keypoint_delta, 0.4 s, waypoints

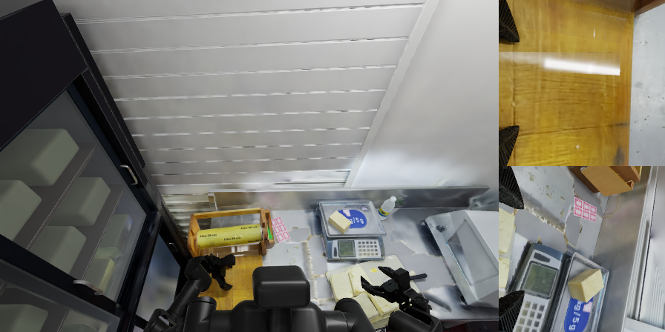R 506 1113 385, -30 57 76, 92 -2 38, 95. L -119 1376 436, 49 87 -2, 7 -7 -99, 95. Camera 1396, -2 73 68, 100 2 0

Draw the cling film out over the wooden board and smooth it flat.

L500502496499499499499500499
